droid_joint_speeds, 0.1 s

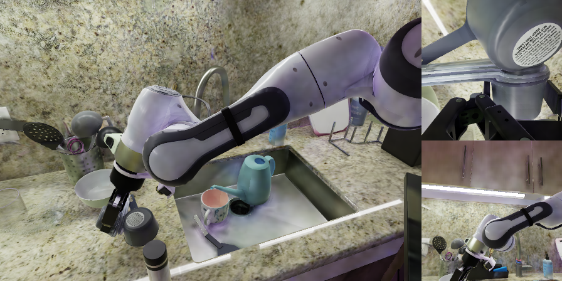R joints -20 72 45 -68 -33 145 -17, 812 191 99, 27 38 -89, -56 81 17, 62. Camera 377 427 592, 45 -72 -53, -84 -54 0

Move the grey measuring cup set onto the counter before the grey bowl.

[0.02, 0.08, 0.01, 0.07, 0.02, -0.03, -0.07, 0.76]
